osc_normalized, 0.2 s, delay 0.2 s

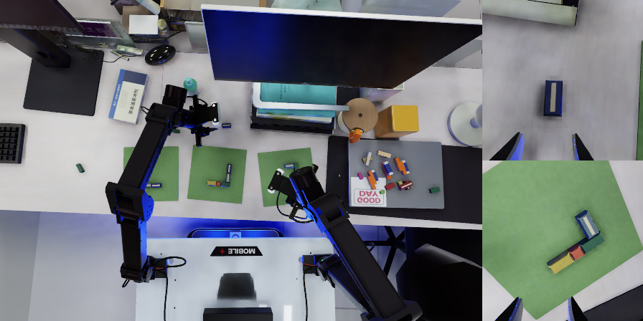R 267 -196 108, 23 2 -97, 89 -42 20, 31. L 488 69 41, 3 -69 -73, -100 -8 2, 33. Camera 273 4 958, 9 -3 -100, -1 -100 3

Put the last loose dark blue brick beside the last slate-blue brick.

[-0.055, -0.187, 0.041, 0.091, -0.070, -0.425, 0.27, 0.002, 0.001, -0.006, -0.001, 0.004, 0.005, 0.28]
